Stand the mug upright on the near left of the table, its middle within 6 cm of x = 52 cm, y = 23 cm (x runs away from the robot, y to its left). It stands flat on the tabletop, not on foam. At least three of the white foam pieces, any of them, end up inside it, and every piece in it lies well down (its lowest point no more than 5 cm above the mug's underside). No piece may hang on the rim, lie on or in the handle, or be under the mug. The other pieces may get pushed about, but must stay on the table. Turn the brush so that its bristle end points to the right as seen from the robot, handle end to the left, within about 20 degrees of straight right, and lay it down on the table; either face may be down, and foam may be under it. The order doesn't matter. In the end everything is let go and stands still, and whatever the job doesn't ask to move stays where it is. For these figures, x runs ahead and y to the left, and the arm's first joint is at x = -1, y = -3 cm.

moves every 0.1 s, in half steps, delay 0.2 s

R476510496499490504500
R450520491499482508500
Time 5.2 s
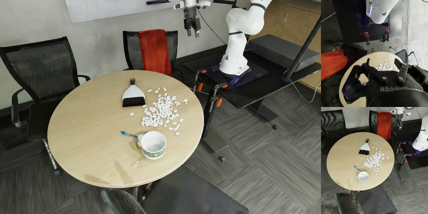C544 R555614523524595480535472411088e652514554

R424530487498472512500
R408538484498466512500
R408538485499466510500
R403538486499466510500
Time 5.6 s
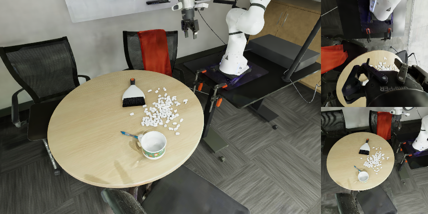C544 R547618521521596482548474416088e644512552

R400538485499464510500
R402536484499466510500
R400536483496466511500
R398538482496466511500
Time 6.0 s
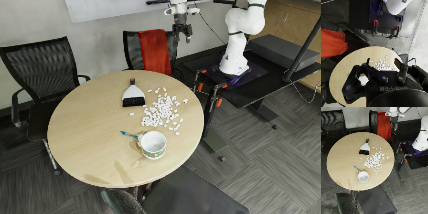C544 R534623519518597486563477426088e631510547

R402536484496466511500
R400536483499466510500
R396538482499464510500
R399536480499466510500
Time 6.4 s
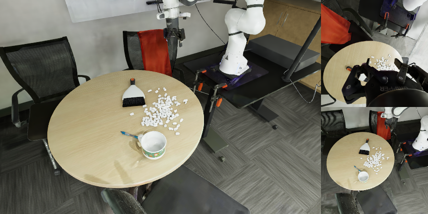C544 R522628517515598488576480438088e618510540

R396540482501466511500
R396542482501464511500
R398542482501464511500
R396544482501464511500
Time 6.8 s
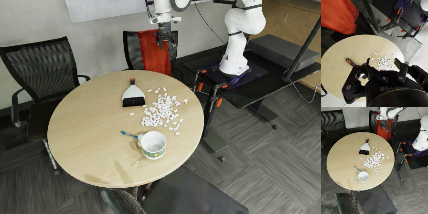C544 R509634514513599491587485453088e607512532

R396546482501466511500
R395548479501466511500
R395550479501466511500
R395552479501464511500
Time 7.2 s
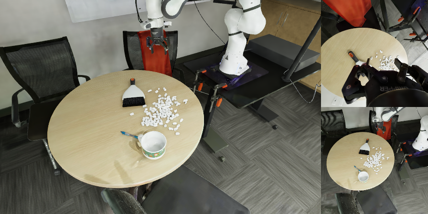C544 R498639512510599493593489466088e597516525

R396554482501466509500
R418542487500474506500
R418544487500476506500
R417546484499474508500
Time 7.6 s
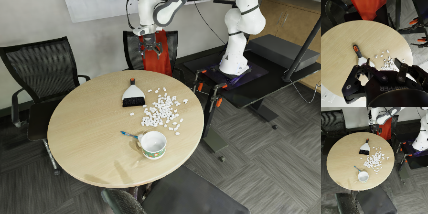C544 R486646510507600497598492482088e587523519

R409552482499472508500
R425542485497478508500
R423550484498478506500
R421556484497478508500
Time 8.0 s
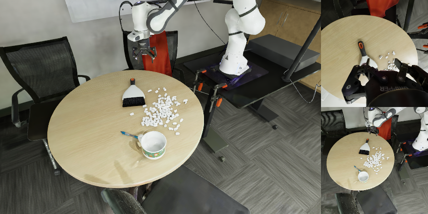C544 R477653508505600499600495494088e578530516

R417560482497476508500
R429552484498482506500
R437550487498484506500
R445544488496488505500
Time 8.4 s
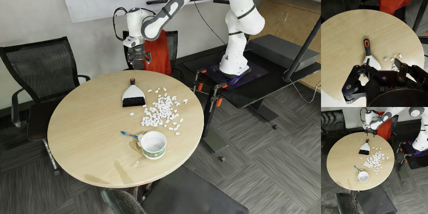C544 R468661507503600501600497505088e571537514

R451538488496490505500
R457534490496492505500
R461528489496492505500
R466524488496494505500
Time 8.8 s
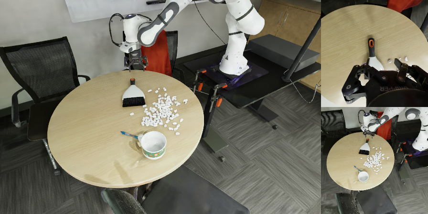C544 R463667506502600502599498510088e566544512

R470520490495494502500
R472518490495494502500
R473516493495494502500
R475516494495496502500
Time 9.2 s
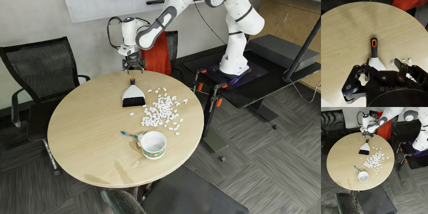C544 R460670506502600502599498512088e564547512

R479512493495496502500
R482508492495498502500
R486504491
R488500492
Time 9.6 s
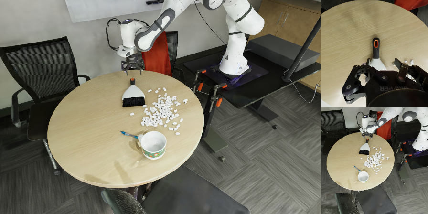C544 R458672506501600502599498513088e562549512

R490500492
R490500492
R491500495
R492502497
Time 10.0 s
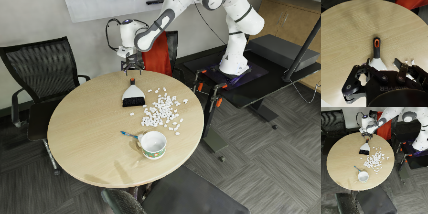C544 R458672505501600501599499514088e562550512

R496502499
hold
hold
hold
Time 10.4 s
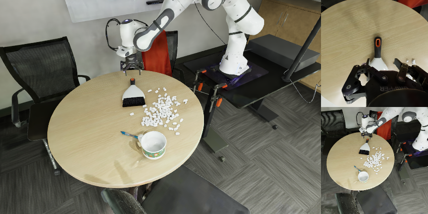C544 R457672505500600500599500514088e562550512

hold
hold
R492526493500498500482
R485550489500498500482
R483554488500498500485
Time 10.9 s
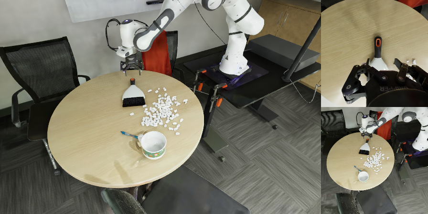C544 R457673504500600500599500514086e561551512

R484560492502498501495
R486556497
R490550499
R492542499
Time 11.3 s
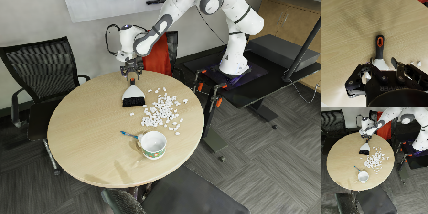C544 R455682503500600500599500515070e559557511

R494534500
R494526500
R494520498
R494518498
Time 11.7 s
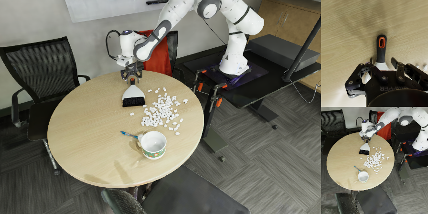C544 R455687503500600501599500515070e557560511

R496518499
R496520499
R496516499
R496510499
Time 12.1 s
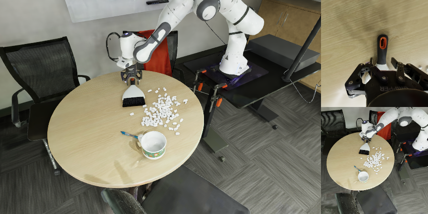C544 R455690503500600501599500515070e556562511

R496504499
hold
hold
hold
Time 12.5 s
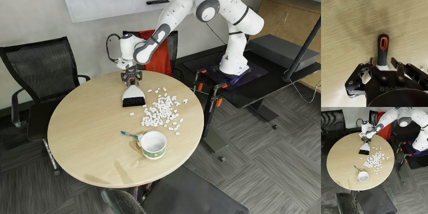C544 R455691503500600501599500515070e556563511

hold
hold
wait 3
R502500501500500500460
R502500501500500500460
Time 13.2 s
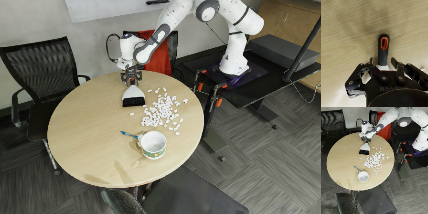C544 R454691503500600500599500515069e556564511

R502500501500500500460
R502500501500500500460
R502500501500500500460
R502500501500500500463
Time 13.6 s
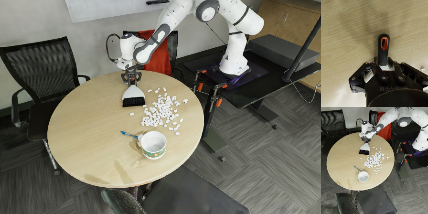C544 R454691503500600500599500515038e556564511

R502500501500500500463
R502500501500500500463
hold
hold
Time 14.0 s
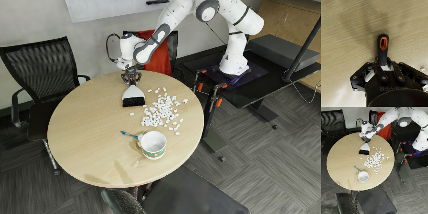C544 R454691503500600500599500515038e556563511

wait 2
R503484499500502500490
R503470497500504500490
R506460489500514500490
R509450480500524500490
R515450469501534498490
R520454465501538498490
R525464475501556496490
R525472489502572494490
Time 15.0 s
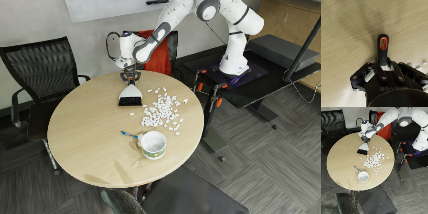C544 R453687499498600499600502503038e557562510

R523476501502594494490
R519478506502608494490
R517478506502616494490
R516480503502620494490
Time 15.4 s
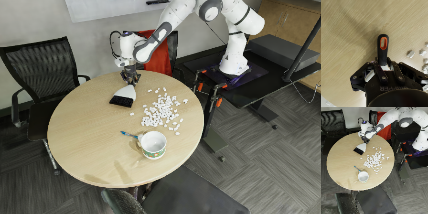C544 R454686497498600498592501462038e558561507

R514484503504622495490
R512486502504622495490
R510490501504622495490
R510490501504622495490
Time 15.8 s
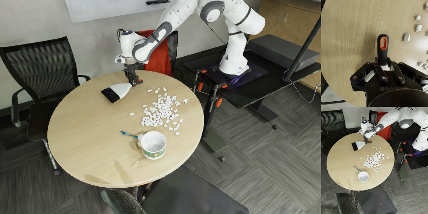C544 R455685497499600498553499415038e560561503

R508490503503622497490
R506490502503620497490
R506490500504620495490
R508490501504622495490
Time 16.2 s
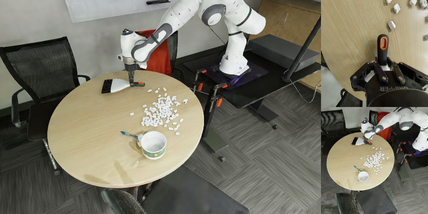C544 R455685497499600498493498400038e561562500

R506490500504612495490
R504488499504604495490
R506492487503582497490
R508496475503564497490
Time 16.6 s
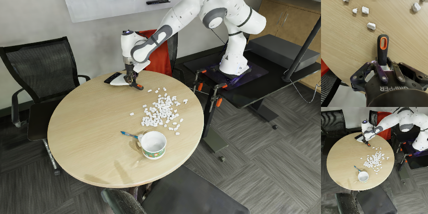C544 R456685498499600498439498421038e562564496

R510502470503548497490
R513508468506538496490
R510504478506526496490
R505506487505518498490
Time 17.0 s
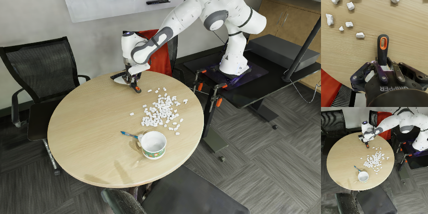C544 R457687494499600498419498441038e563565494

R501506492503512497490
R498506495503510499490
R496506494504508499490
R494506494504506499490
